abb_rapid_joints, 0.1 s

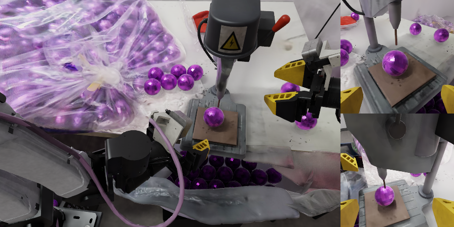R joints 1 68 36 -1 -62 -31, 283 -157 194, 37 89 -27, 92 -38 1, 75. L joints -66 88 14 61 -26 -6, 208 16 107, 75 -62 -22, -64 -77 0, 79. Camera -77 1 550, 60 12 -79, 12 -99 -5
T_ROB_R: MoveAbsJ [1.5,68.3,35.5,-1.3,-61.7,-31.4], vmax, fine, tool0;
T_ROB_R: g_MoveTo 75.1;
T_ROB_L: MoveAbsJ [-66.3,88.4,14.0,60.6,-26.3,-6.0], vmax, fine, tool0;
T_ROB_L: g_MoveTo 79.4;

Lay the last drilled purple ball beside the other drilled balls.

T_ROB_R: MoveAbsJ [3.8,72.5,26.3,19.5,-61.8,-27.2], vmax, fine, tool0;
T_ROB_R: g_MoveTo 76.2;
T_ROB_L: MoveAbsJ [-67.1,86.5,13.3,58.1,-28.3,-7.0], vmax, fine, tool0;
T_ROB_L: g_MoveTo 79.7;
